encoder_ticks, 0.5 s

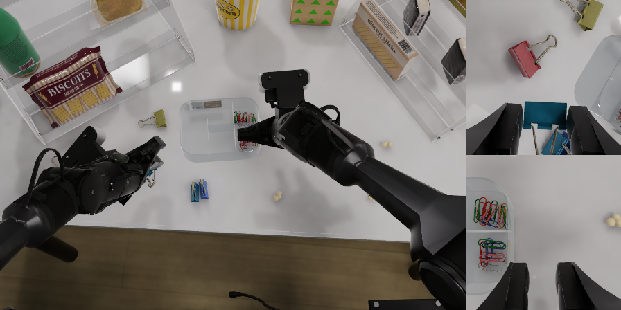R joints 38 105 -71 -22 37 50, 352 -67 82, 42 5 -91, 12 -99 0, 18. L joints -23 86 -37 -17 19 -52, 275 163 65, 44 -26 -86, 56 -67 49, 31. Camera 7 6 850, 36 1 -93, 4 -100 0
2476,3240,1241,1799,2465,2617,18,1782,3028,1623,1853,2263,1461,31

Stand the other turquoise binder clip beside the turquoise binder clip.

2476,3240,1241,1799,2465,2617,18,1827,3075,1569,1684,2415,1405,28
